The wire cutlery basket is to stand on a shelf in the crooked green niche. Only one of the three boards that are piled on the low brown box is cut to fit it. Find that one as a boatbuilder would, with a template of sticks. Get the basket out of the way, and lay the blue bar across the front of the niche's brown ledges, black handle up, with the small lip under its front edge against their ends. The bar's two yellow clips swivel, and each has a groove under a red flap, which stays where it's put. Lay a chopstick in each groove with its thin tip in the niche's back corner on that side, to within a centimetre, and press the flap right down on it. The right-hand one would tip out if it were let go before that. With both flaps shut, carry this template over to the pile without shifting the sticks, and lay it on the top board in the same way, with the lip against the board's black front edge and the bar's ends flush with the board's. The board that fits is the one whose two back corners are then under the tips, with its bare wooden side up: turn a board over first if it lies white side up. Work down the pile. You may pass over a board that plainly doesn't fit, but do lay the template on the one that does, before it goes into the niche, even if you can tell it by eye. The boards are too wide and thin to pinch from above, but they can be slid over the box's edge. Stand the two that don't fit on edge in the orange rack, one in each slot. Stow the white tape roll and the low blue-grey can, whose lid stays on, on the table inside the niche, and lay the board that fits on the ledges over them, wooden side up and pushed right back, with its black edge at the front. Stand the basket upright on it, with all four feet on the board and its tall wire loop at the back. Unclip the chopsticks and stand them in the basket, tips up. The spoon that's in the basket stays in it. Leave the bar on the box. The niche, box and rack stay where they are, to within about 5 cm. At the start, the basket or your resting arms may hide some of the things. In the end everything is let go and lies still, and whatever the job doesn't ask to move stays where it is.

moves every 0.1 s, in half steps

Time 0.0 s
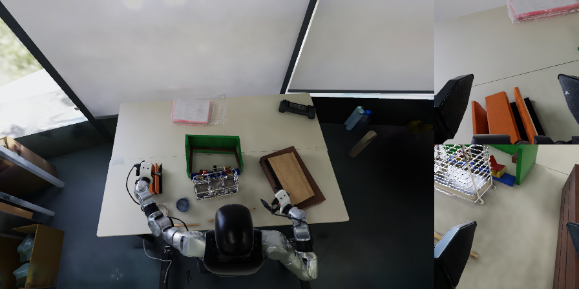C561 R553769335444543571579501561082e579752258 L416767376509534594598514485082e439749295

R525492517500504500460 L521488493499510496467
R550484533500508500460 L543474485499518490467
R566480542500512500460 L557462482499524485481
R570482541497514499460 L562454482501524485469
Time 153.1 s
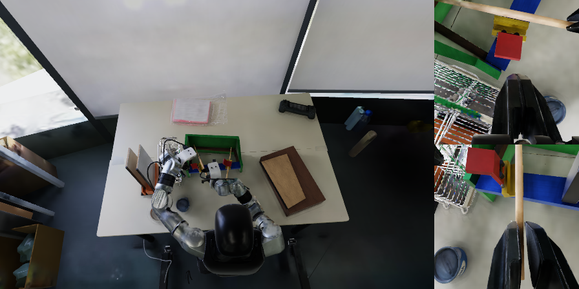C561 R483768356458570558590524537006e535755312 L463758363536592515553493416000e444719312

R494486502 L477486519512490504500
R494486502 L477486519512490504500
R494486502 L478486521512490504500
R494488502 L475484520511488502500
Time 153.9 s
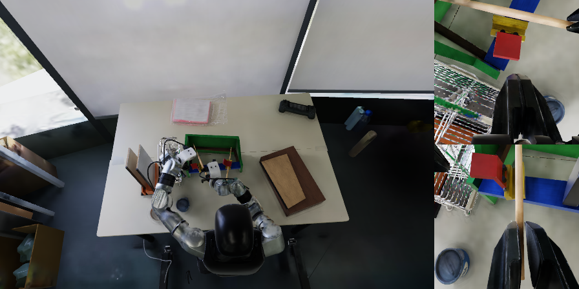C561 R482766356457569558590525537006e535755312 L463759363536592515554492416000e444719313

L476484521514490503500
L476484521514490503500
L475484520513490502500
L477484519511490502500
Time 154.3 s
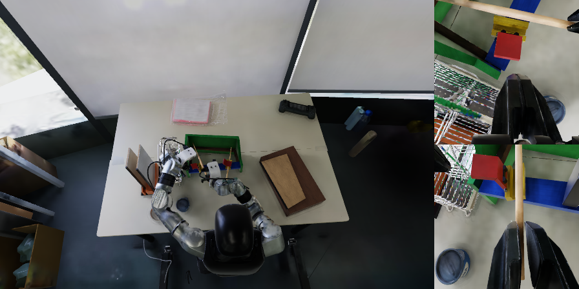C561 R482766356457569558590525537006e535755313 L463758363536592515553493416000e444719313

L477486519511490502500
L475486520512490504500
L475486520512490504500
R495512498 L475486520512490504500
R490526497 L475486520511488502500
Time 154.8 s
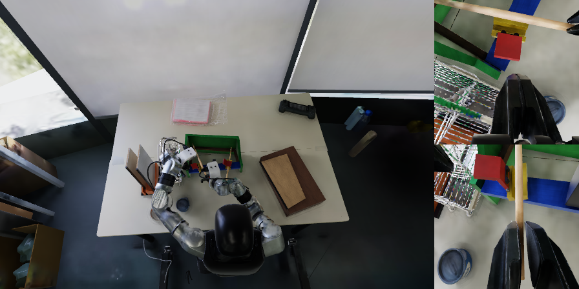C561 R481766356456568558589526537006e535755312 L463758363536592516554493416000e444719312

R488536496 L475486520511490502500
R491540499 L482488515510492503500
R496528499 L484488514510492503500
R500522500 L484488514510492503500
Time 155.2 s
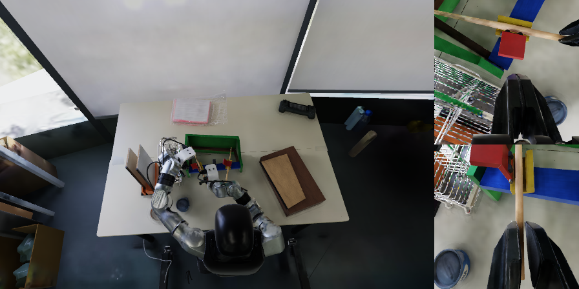C561 R479771355456568558589526538006e535756311 L462758364536592517555494416000e444719312

R500520500 L483488512509494501500
R503522501 L483490512507494502500
R504524501 L485490512507494502500
R503522503499498498495 L485490512508492504500
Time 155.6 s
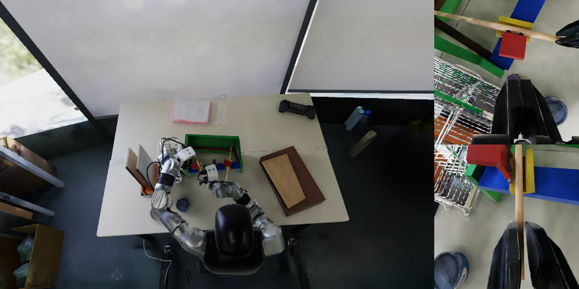C561 R479773356456568559589526537006e535757310 L462758364536592517555494416000e444719312

R502518506499494496495 L485490512508494504500
R498510511 L483490512508494504500
R496508512 L483490512508494504500
R497508510 L484490514508492504500
